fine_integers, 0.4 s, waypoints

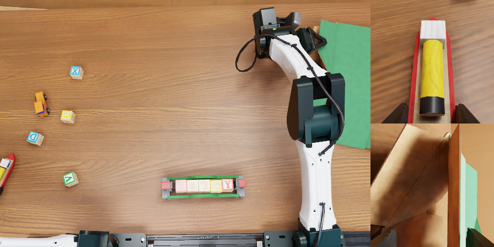R 542 -341 93, 22 -92 -32, -8 -34 94, 50. L 156 580 18, 77 -26 -58, -32 -95 -1, 34. Camera 37 37 882, 33 1 -94, -2 -100 -1
54246,-34117,9302,19017,747,2671,4969,15583,58020,1824,26334,-4419,13629,3351

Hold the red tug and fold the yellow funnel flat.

54618,-35400,10752,19099,593,2929,4958,15594,58074,1842,26399,-4392,13489,0
